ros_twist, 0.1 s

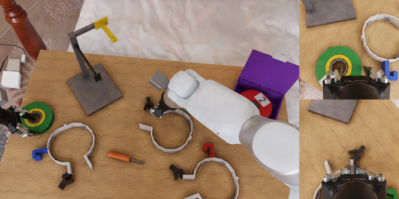R 615 16 120, 16 30 -94, 89 -45 1, 10. L 490 422 124, 22 -34 -91, -85 -52 -1, 59. Camera 154 -41 1076, 47 8 -88, 16 -99 0

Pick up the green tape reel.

right_twist: {linear: {x: 0.000, y: 0.000, z: 0.000}, angular: {x: 0.00, y: 0.00, z: 0.00}}
right_gripper: {position: 0.000}
left_twist: {linear: {x: 0.008, y: -0.011, z: -0.018}, angular: {x: 0.00, y: 0.00, z: 0.00}}
left_gripper: {position: 0.055}
